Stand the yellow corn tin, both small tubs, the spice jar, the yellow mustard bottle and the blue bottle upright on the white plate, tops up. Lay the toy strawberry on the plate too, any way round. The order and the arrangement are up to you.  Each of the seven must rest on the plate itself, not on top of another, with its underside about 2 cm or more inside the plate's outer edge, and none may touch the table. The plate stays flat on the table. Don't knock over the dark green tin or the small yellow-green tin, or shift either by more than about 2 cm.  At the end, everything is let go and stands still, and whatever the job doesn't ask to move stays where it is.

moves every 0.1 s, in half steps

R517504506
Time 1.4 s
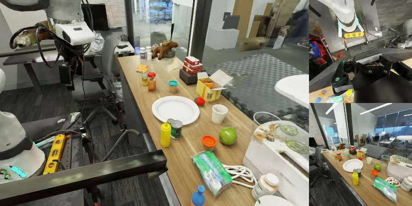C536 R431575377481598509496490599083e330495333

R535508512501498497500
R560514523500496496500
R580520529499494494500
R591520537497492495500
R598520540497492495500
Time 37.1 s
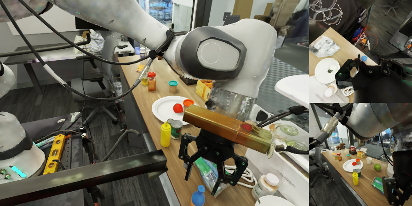C536 R525597299474588459415500553055e428504343

R512504500
R512504500
R510504501
R508504502
R506504503
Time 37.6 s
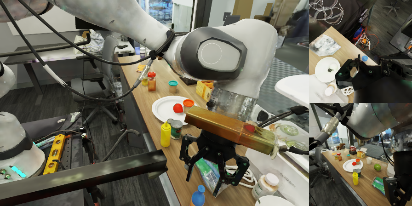C536 R526597299475588459414499551055e428504343

R505502504
R502502503
hold
hold
hold
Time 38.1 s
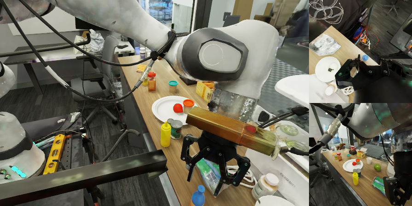C536 R526597299475588460414499552055e429505343

hold
R499520498
R498540497
R498566497
R496584498
R493584500
R491576501
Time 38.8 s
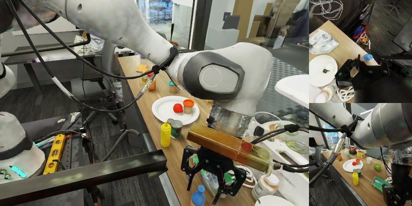C536 R527609299475588460413498550055e432508342

R491554501
R491538501
R489520502
R488510500498504497500
R488504500498504497500
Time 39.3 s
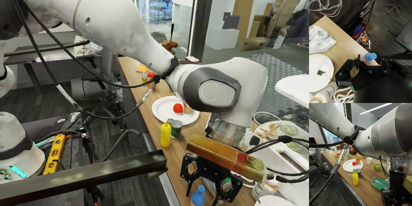C536 R527614299475588460413498550055e434510342

R488504500
R487504501498504497491
R487504501498504497491
R487502501499504498460
R488496500499502498460
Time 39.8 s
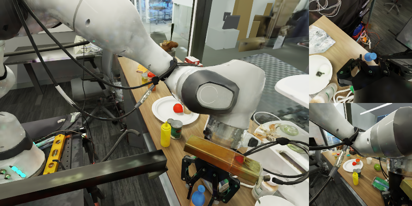C536 R527616299475588460414499551044e434510342

R493492500499500498460
R495490499499500498466
R497492499500498500469
R497498499500498500469
R500490500500498500469
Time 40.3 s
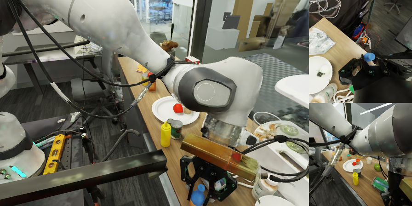C536 R526614299476588459414500552031e432508342

R503480501
R503460501
R502442503
R501442509
R497448515
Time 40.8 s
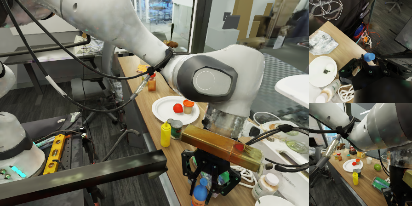C536 R527608299478589459414502552031e430506342

R496466514501500506490
R498482508501500506490
R498492504500500507490
R499498503500500507490
R499498503500500507490
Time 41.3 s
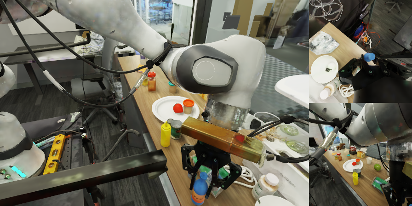C536 R526604300478589459414502552031e428505343

R499498503500500507490
R504498502
R508498502
R510500501
R509504499
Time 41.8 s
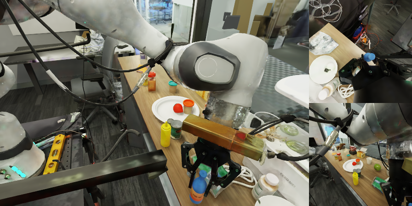C536 R526603301476588459414500552031e429505343

R506506499
R503506498
hold
hold
hold
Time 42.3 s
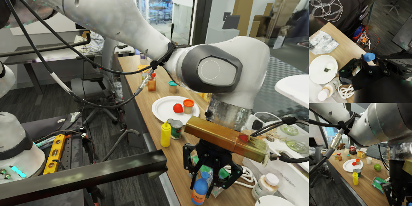C536 R527605300475588459414500551031e430506343

R497496499
R497498502
R498498504
R498498504
R498498504
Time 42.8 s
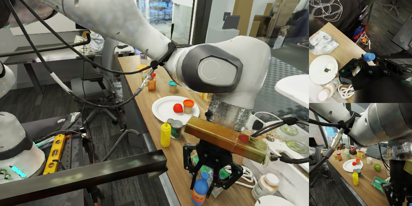C536 R527604300475588459414500552031e430506343

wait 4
R498494517
R500492535502498499490
R502486562500496500490
R503484580
R503482591500496500490
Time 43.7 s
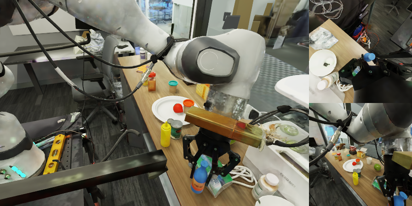C536 R527603307476588459413499549031e430506345

R504484593
R505486592499498498490
R506488589
R508492588499500498490
R511494589499500498490
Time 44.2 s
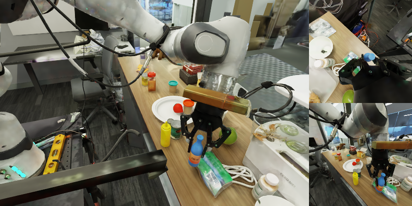C536 R528600326477588458411499545031e429505351

R512498588
R515502589499500498490
R519508588
R522512589499500498490
R524518588
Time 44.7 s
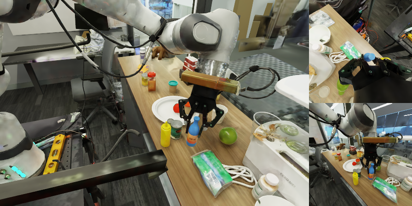C536 R529599343479588458409498542031e429506356

R526520587499500498490
R527520589
R527520589498500497490
R525522590
R521522590499500498490
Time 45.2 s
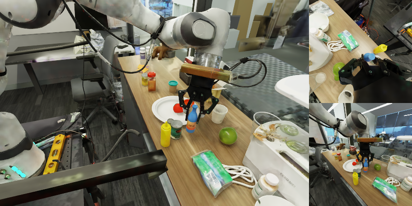C536 R531601360481588457408499539031e431509361

R516522590
R513524590497502499490
R511524589499502498490
R507524591498502497490
R504522590498500497490
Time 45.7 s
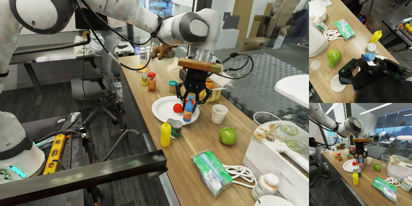C536 R531603377482588457407498536031e433513368

R501520585
R504516562
R506524550
R508532537
R509536532499504498490
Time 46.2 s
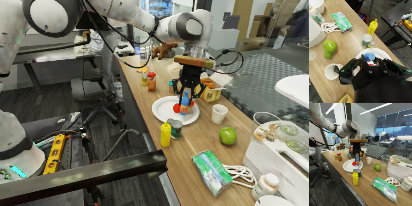C536 R529605388483588456406499534031e434516372

R508536530
R509536523
R512532516501506497490
R513532511501506497490
R514532508500506496490
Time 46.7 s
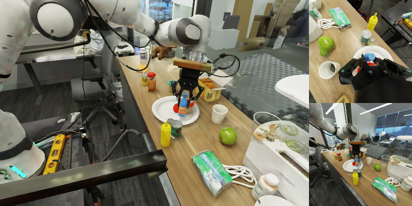C536 R529610390482587455406498533031e435519374

R514532508501506495490
R516532507501506495490
R517528509501506495490
R517522509501504495490
R518518508503504494490
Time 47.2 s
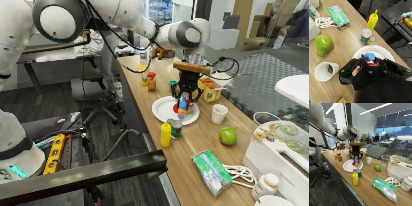C536 R528612390481587455406497534031e436520374

R518516508503504494490
R518516508503504494490
R517516509503504494490
R516514507501504495490
R511512503
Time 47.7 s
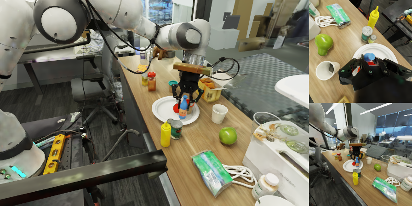C536 R530613392482588456406499535031e436521374

R507506500
R505502497
R503498498
R501496497
hold
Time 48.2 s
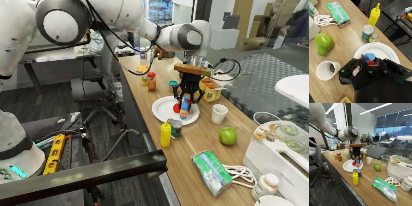C536 R531614392483588457407499536031e437521374

hold
hold
hold
hold
hold
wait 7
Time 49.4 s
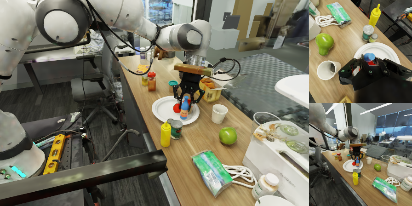C536 R531614391483588456407500536031e437521374

R497500499500500500517
R497498499500500500517
R497498499500500500517
R497498499500500500511
hold
